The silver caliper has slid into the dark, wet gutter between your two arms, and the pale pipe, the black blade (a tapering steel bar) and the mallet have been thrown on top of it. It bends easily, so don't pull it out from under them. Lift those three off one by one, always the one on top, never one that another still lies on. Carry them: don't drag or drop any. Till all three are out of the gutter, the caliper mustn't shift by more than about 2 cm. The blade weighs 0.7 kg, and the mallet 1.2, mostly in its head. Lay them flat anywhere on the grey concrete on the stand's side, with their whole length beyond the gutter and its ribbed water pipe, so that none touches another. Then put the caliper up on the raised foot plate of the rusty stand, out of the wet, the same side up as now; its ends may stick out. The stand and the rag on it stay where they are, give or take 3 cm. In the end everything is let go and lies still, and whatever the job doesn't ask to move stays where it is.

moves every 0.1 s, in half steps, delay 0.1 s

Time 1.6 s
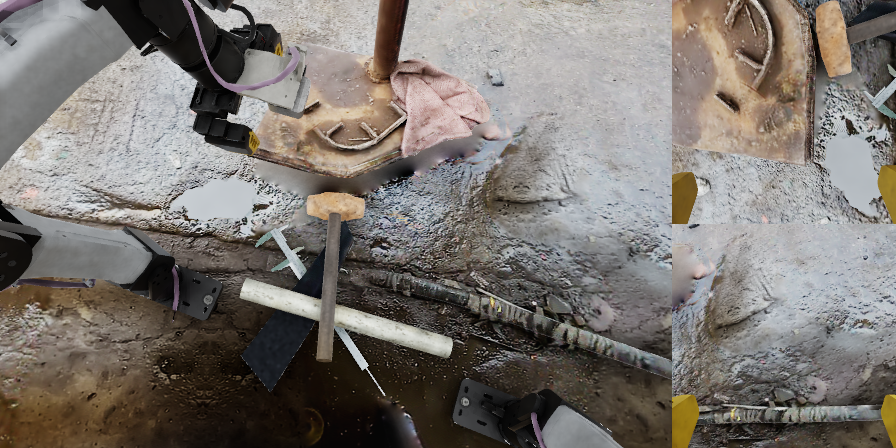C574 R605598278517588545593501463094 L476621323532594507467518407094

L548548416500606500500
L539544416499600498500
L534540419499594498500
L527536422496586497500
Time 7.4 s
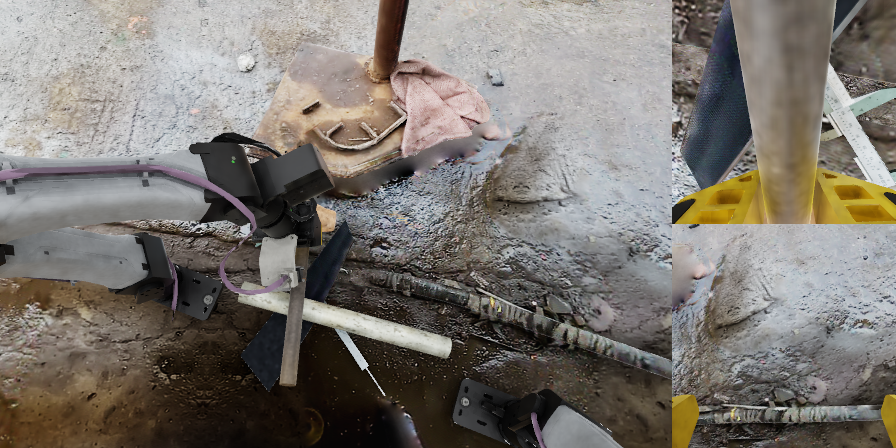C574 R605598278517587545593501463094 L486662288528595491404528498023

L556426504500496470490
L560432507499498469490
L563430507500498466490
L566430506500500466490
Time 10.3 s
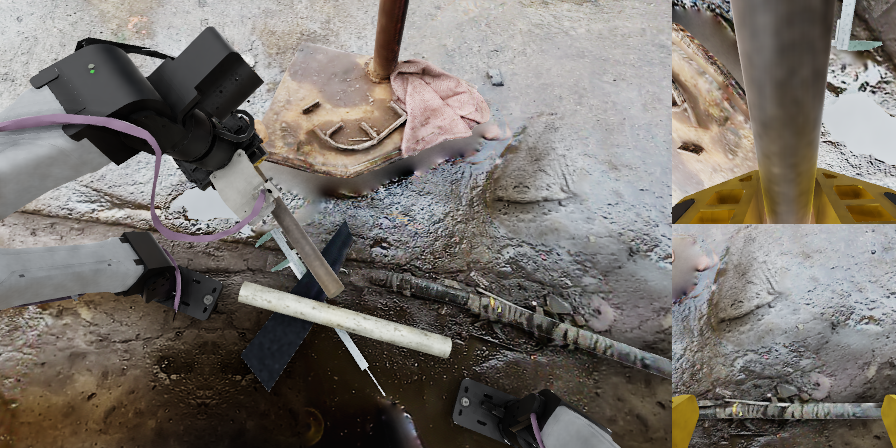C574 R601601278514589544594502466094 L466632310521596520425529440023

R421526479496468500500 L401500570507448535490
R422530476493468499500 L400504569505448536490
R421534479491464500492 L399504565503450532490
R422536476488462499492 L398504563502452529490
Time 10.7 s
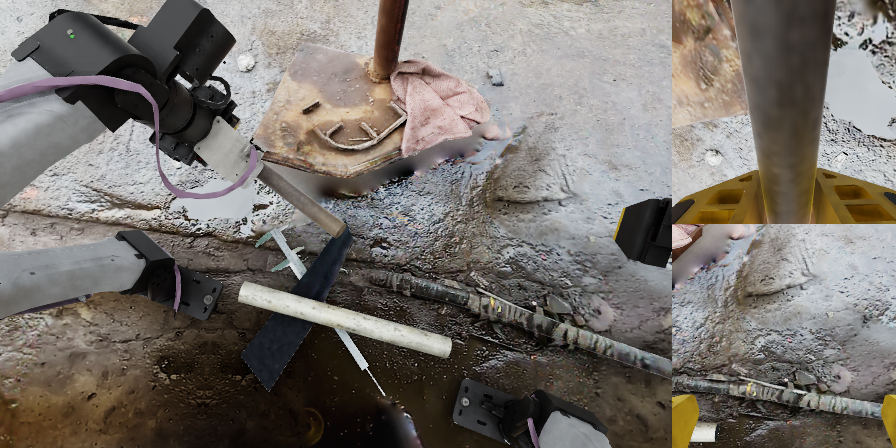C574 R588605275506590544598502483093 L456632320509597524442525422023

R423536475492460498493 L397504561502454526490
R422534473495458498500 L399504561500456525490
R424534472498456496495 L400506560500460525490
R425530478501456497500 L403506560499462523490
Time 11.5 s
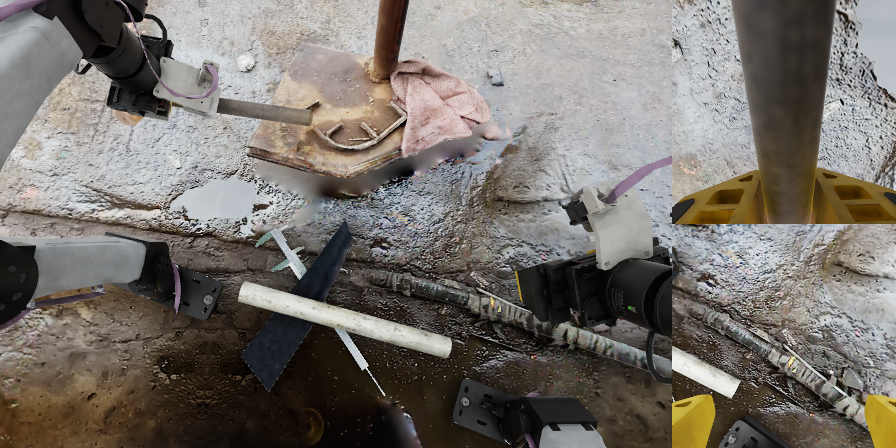C574 R562616268487592537596501529076 L433633338496597524483523404023

R422530485496454497495 L404520553496478522490
R424532484493454495500 L403522551496482522490
R426534485491456491495 L405526548496492522490
R429536486489456488500 L410530548495498521490
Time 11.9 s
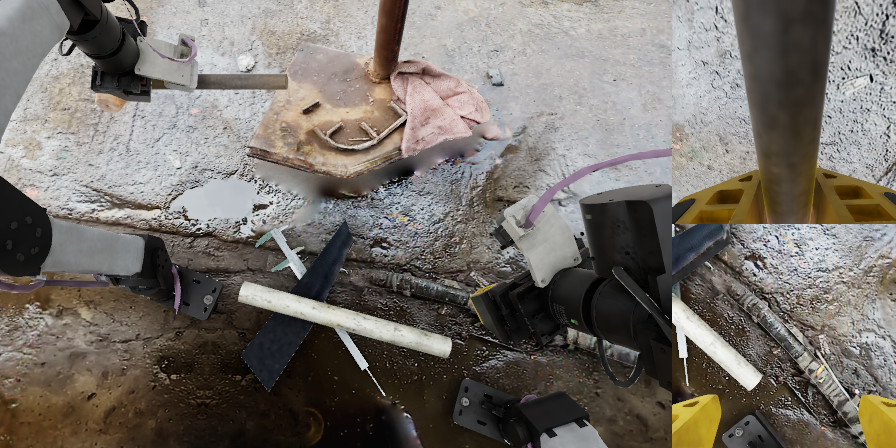C574 R548621265479593529584502554070 L422637347492597523496523403023

R431538485487458484494 L413538546495502521490
R431536485488458481500 L417542544494504519490
R430536483487458480500 L424550540493504517490
R431530485490460481500 L428556538495504516490
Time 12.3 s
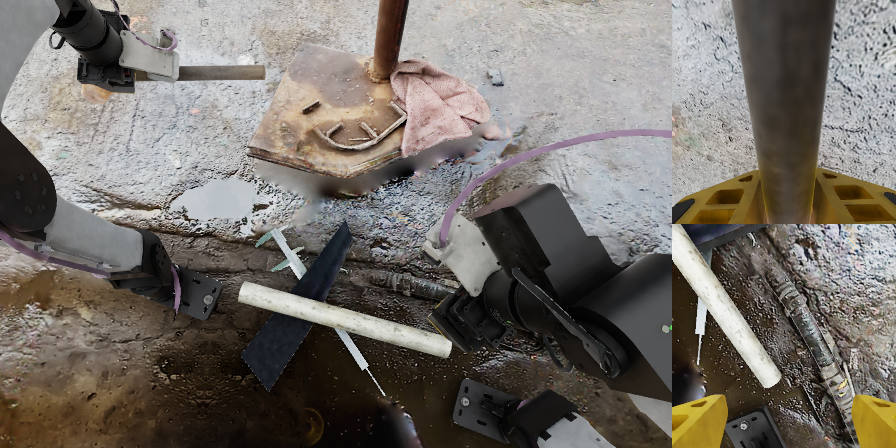C574 R535628262481597515568502573064 L412643355490597523498523403023

R430524487494462485500 L435564532495504516490
R428520488499462489500 L439572526495504516490
R428522488501462493500 L448584514492504515490
R429522490501464493500 L457596500490504515490
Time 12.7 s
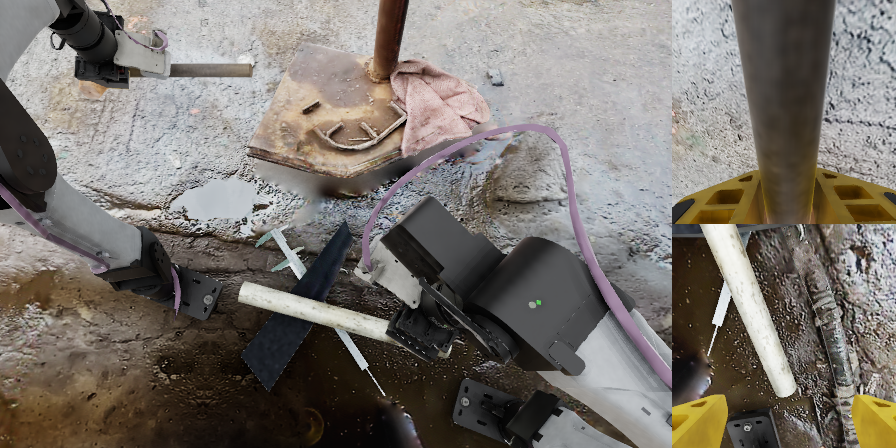C574 R523633259487599506551501586064 L405651363489596526497525403023

R450514495503474496500 L466580486487502514490
R455510497503480496500 L472572481486502512490
R461508496503482496500 L475558482489500513490
R459508495503482496500 L475556484491500514490
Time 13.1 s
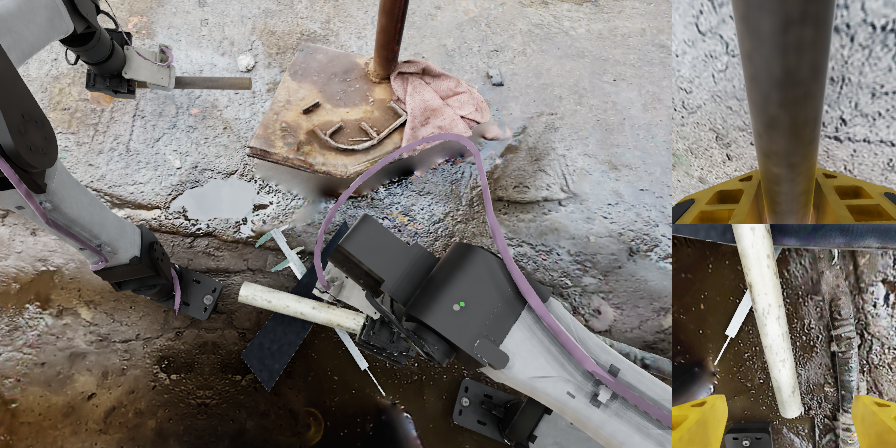C574 R515637257489599504539501592064 L403661364490596525495524403023

R471508497501486497500 L475550479489498513490
R478504498501488497500 L476550472487498514490
R480502497501488497500 L476548472484498513490
R479502495501488497500 L477546469487498514490
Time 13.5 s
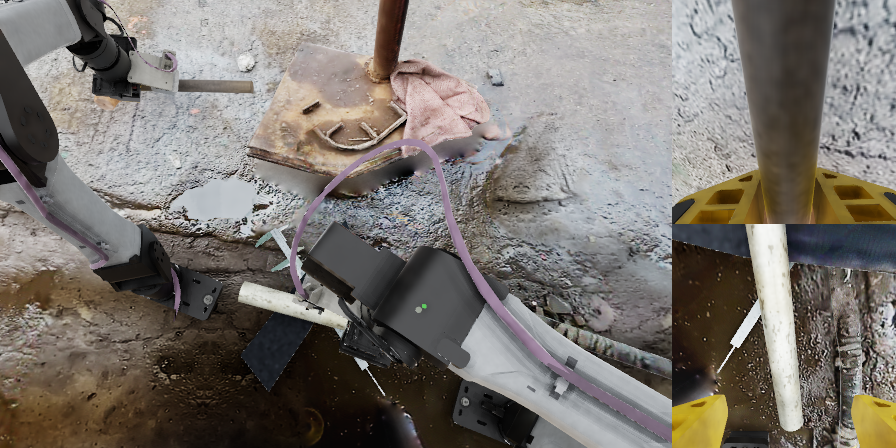C574 R510639257490599503533500594064 L402665365490596527495526404023

R485502497501490497500 L477542469484498513490
R487502498501492497500 L476542467484498513490
R486502499501492497500 L477542469484498513490
R482502496501492497500 L477542469484498513490
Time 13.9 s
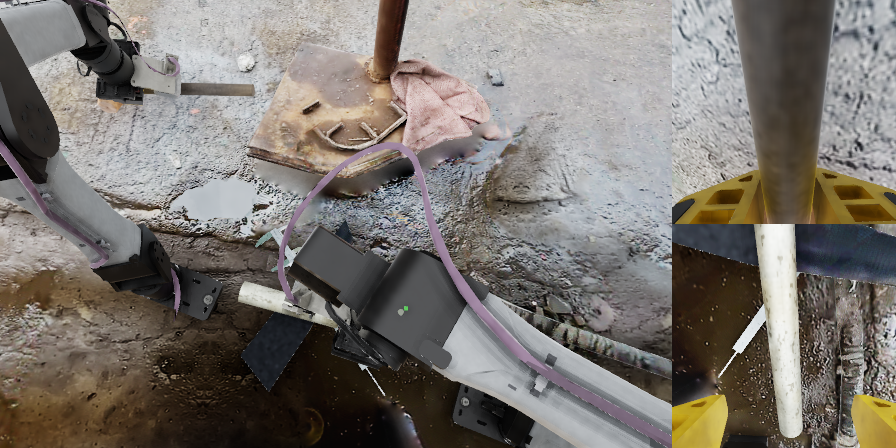C574 R507640256491600503530500595064 L402668366490596527495526404023

R485502497501492497500 L478542467484498513490
R490500498501494497500 L477538465484498513490
R495498498 L479534464484498513490
L479530464484498513490
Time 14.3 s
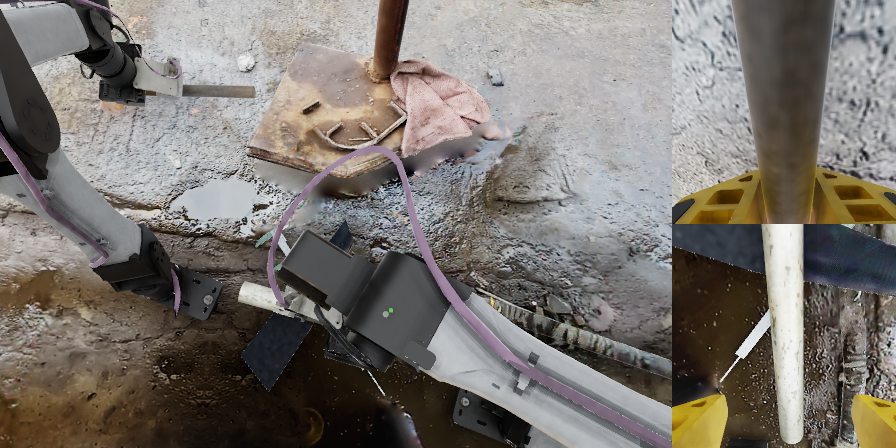C574 R505641256491600502528500596064 L402670366490596527495527404023

L477528465484498513490
L479528464484498513490
L479528464484498513490
L479526464484498513490
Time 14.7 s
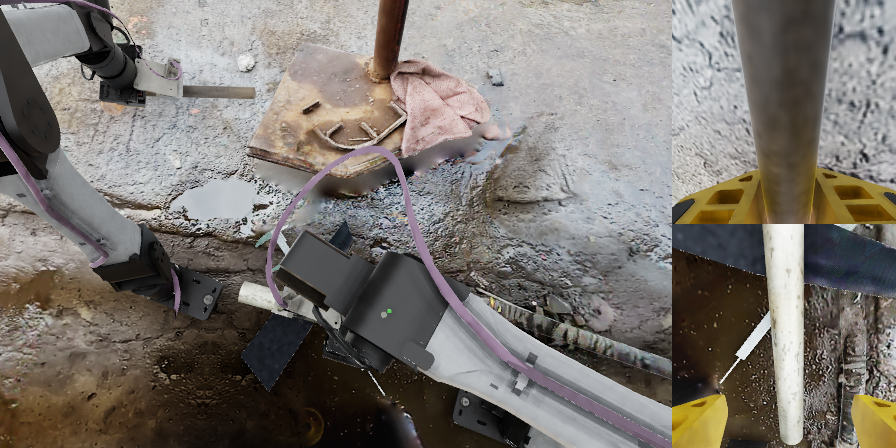C574 R505640256490600503528500596064 L402671366489596527495526404023

R504500498 L479518473486498512490
R505500497 L482508483492498511490
L486504487493498508490
L493504488496498505490
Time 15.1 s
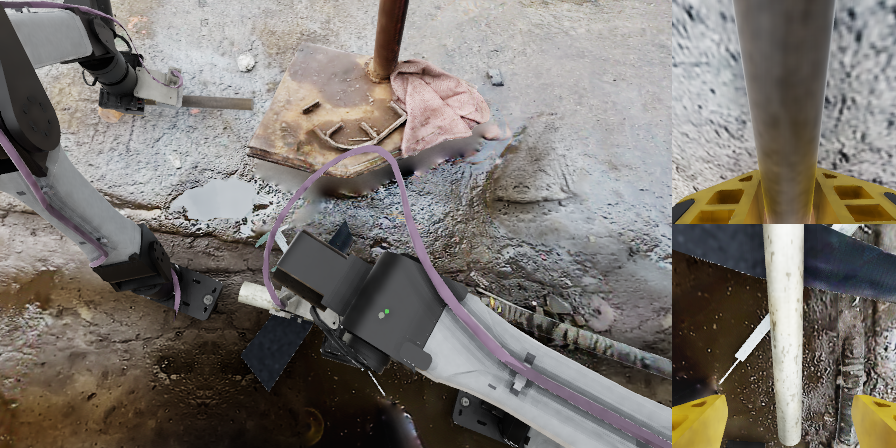C574 R504640256491600503527500596064 L400673363485596523494522403023

L498502492
L502502492
L503502494
L503502494
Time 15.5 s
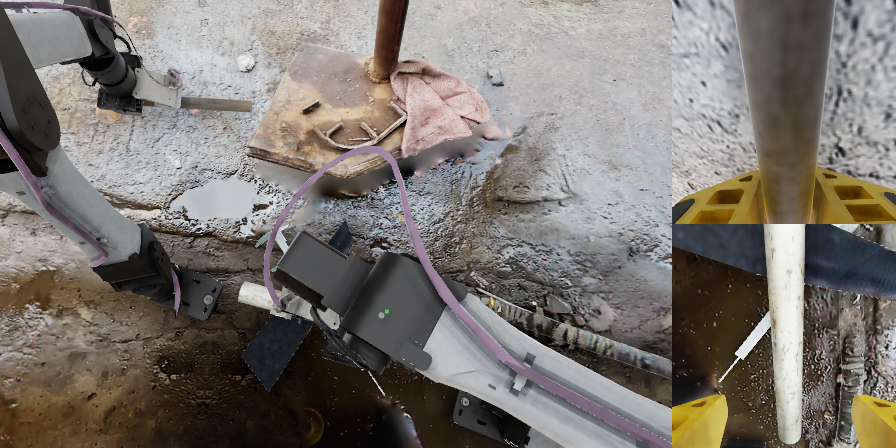C574 R505640256491600503527500596064 L399673363484596522494521402023

L503502494
L503502494
L503502494
L503502494
L502502495
L502502495
L502502495
R496522502 L502502495497500499521
R494546501 L502502495497500499521
R491570500501498502500 L502502495497500499518
R489584501 L502508492
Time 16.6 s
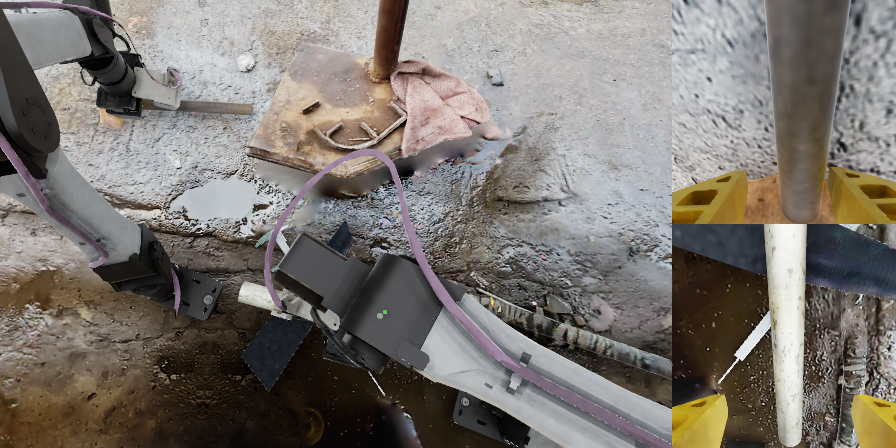C574 R505643255492600502526500596064 L399672363483596523494523403042

R484584504 L508486485494500497500
R480582509503500505500 L513456477494500497500
R480578509504500507500 L516428475
R481576510504500507500 L520408478
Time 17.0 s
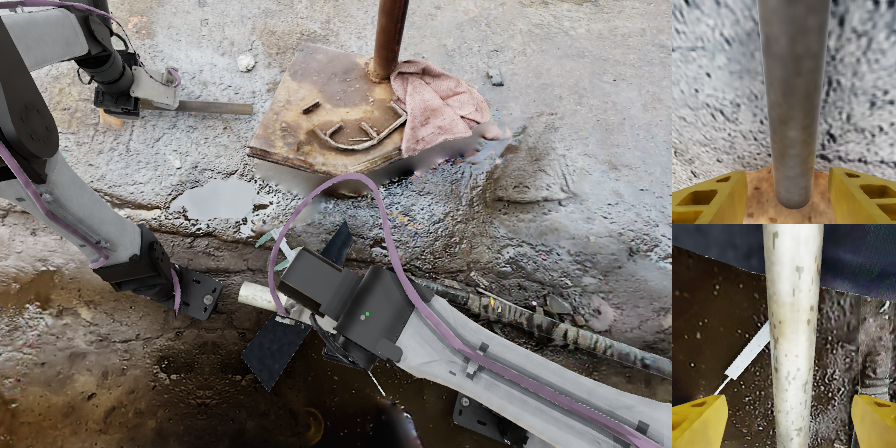C574 R504655255493600502525500597064 L400668361483596522495521402042

R482558509503502505500 L517426482
R482560509503502505500 L515464481493502499500
R483564507 L512498480490502498500
R490552503 L509512484488502499500
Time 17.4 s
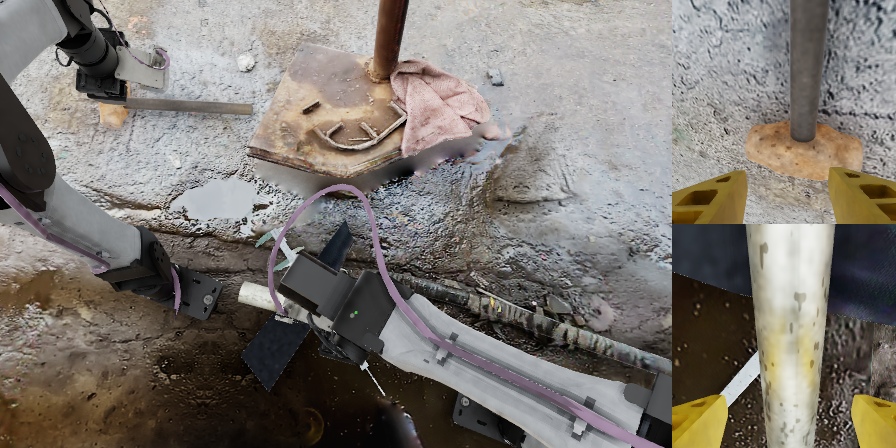C574 R502664256491600503525500597064 L401656360483595525495525403042

R495534503 L506510490492502498500
R495514503 L506508494493502499500
R498510501 L506508494495502498500
R502512499 L505508497
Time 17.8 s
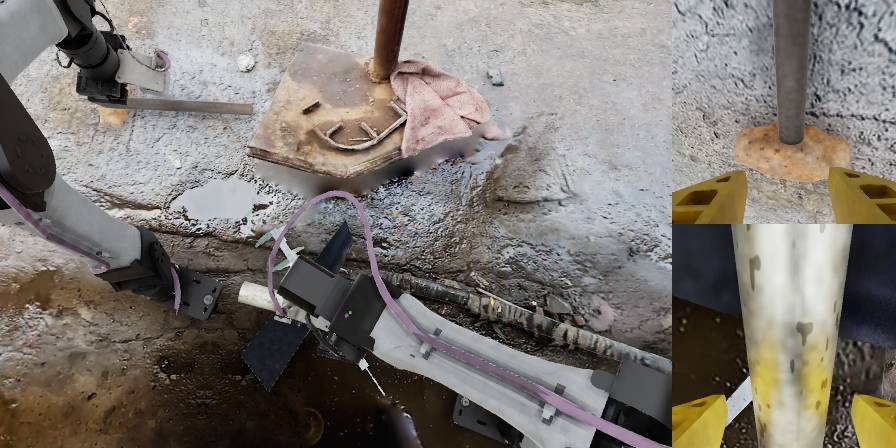C574 R501668256490599503525499597064 L401656359483596523495522403042

R504512498 L503506501
R505510497 L503506501
R504506498 L501506502
R502504499498502501460 L501504502
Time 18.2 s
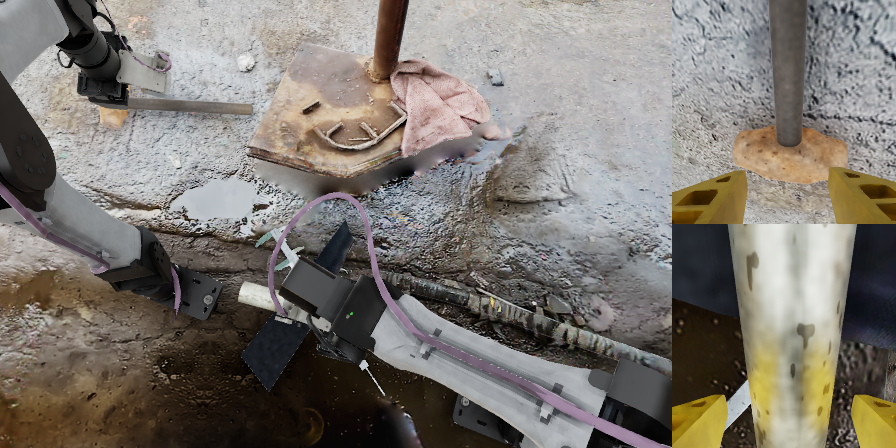C574 R501669256490599503525499597064 L401657358483596522495521402042

R500502500500500500460
R502502499500500500460
R502502499499500498467
R502502499499500498467
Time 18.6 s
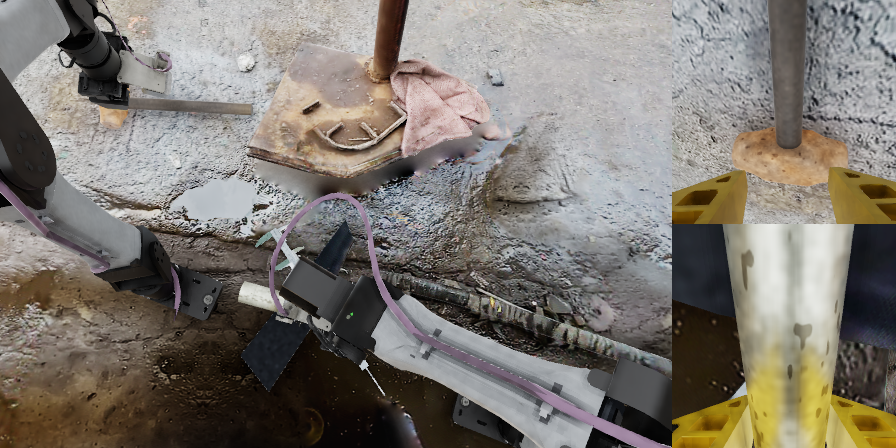C574 R501669256490599504525499597034 L401657359483596521495521402042

R502502499499500498467
R502484499
R502466499
R501450502
R497436504
R490430507503500505490
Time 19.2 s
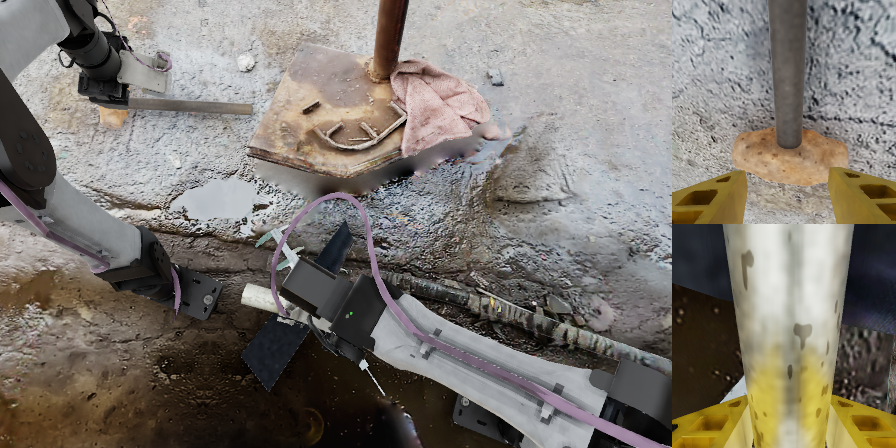C574 R503668255493600502526500597034 L401657359483596521495521402042

R489436508505500509490
R490438507505500509490
R490440507505500509490
R489440508505500509490
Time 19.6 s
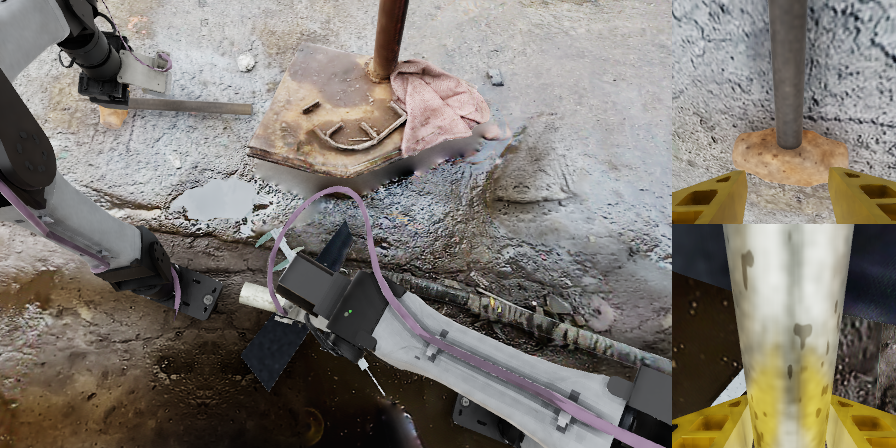C574 R503664255494600501526500597034 L402657359484596521495521402042

R487440509506500511490
R487440509506500511490
R487440509506500511490
R487442509506500511490
